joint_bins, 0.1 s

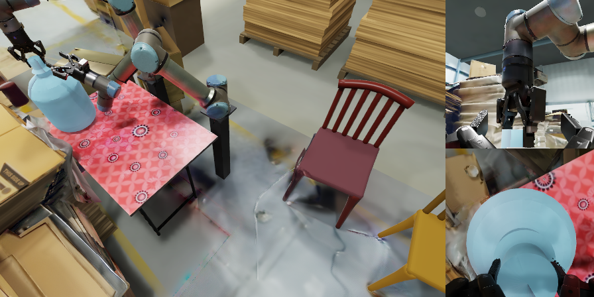R joints 73 -79 67 -79 -90 -77, 582 -345 401, 0 0 -100, -87 50 1, 63. L joints 39 -47 88 -250 -105 173, 530 -244 437, 33 -82 47, -93 -37 0, 87. Camera 836 1053 1059, -46 -40 -79, -62 78 -4

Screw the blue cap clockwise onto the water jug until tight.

128 128 128 128 128 129 67 128 128 128 128 128 128 255
